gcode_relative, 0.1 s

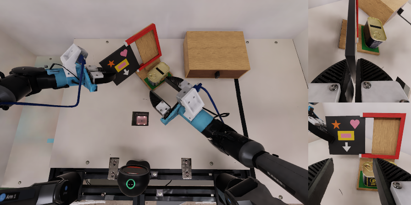R 325 -45 141, 69 69 -20, 71 -71 1, 59. L 392 140 106, 36 -76 -54, -73 -59 36, 8. Camera 142 -26 585, 28 1 -96, 0 -100 -1

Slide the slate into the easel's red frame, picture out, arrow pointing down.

T1 G91 G1 X0.0 Y0.0 Z0.0 A0.0 B0.0 C0.0 S59.7
T2 G91 G1 X1.9 Y-1.5 Z0.8 A0.5 B0.3 C-0.2 S4.4
